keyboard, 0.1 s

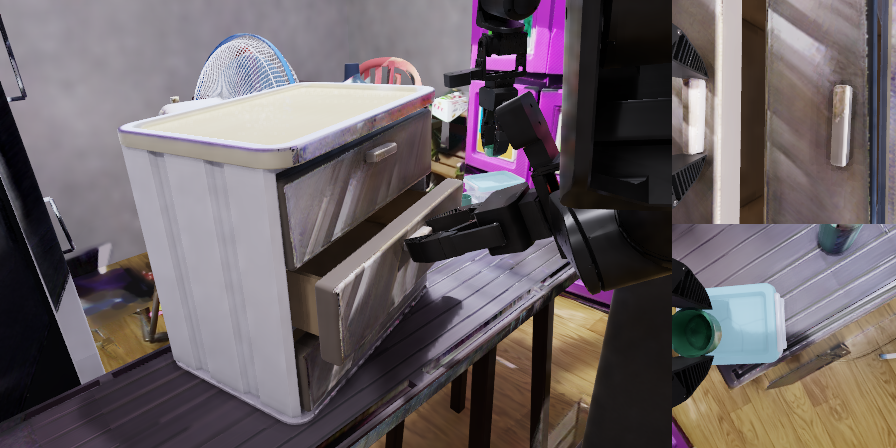R 352 302 1064, 0 100 0, -17 0 98, 38. L 93 266 540, -75 41 52, 57 0 82, 63. Camera 457, -3 40 91, 100 7 0

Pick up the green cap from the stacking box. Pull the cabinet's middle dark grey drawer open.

R> a2 r6 w2 x10 L> d5 s4 x18
